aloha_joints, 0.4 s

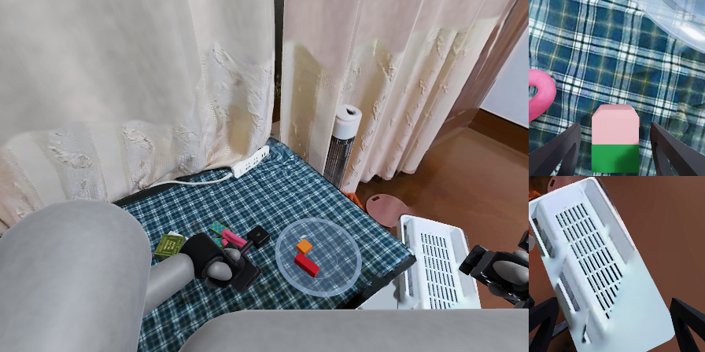R joints 34 -4 44 -141 23 71 11, 315 -445 107, 43 -45 -79, -72 -69 0, 89. L joints 3 51 -39 -123 21 54 -2, 370 112 23, 28 -29 -91, -72 -69 0, 54. Torso joints 680. Base. Camera 65 60 681, 71 1 -71, 0 -100 -1
[0.053, 0.888, -0.678, -2.151, 0.372, 0.937, -0.042, 0.61, 0.600, -0.068, 0.770, -2.467, 0.403, 1.233, 0.199, 0.99, 0.680, 0.000, 0.000, 0.000]

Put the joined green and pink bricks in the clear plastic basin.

[0.055, 0.888, -0.677, -2.153, 0.372, 0.938, -0.042, 0.13, 0.600, -0.068, 0.770, -2.467, 0.403, 1.233, 0.199, 0.99, 0.680, 0.000, 0.000, 0.000]
